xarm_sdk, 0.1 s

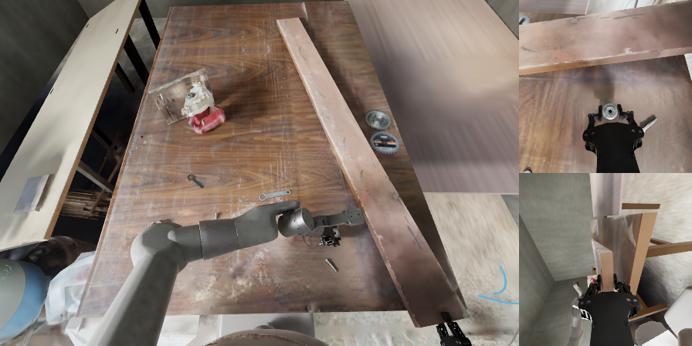R 111 -495 73, 98 6 -20, -20 -2 -98, 28. L 363 -240 34, 10 -63 -77, -99 -17 0, 36. Camera 148 0 854, 48 3 -88, 1 -100 -2
right.set_servo_cartesian([111.4, -495.3, 73.0, -101.8, -0.2, -86.4])
right.set_gripper_position(337)
left.set_servo_cartesian([362.7, -240.3, 33.8, 179.7, -39.8, -80.2])
left.set_gripper_position(435)

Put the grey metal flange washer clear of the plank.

right.set_servo_cartesian([111.3, -495.2, 72.8, -101.8, -0.2, -86.4])
right.set_gripper_position(0)
left.set_servo_cartesian([363.9, -241.0, 48.2, 179.9, -39.9, -80.2])
left.set_gripper_position(0)
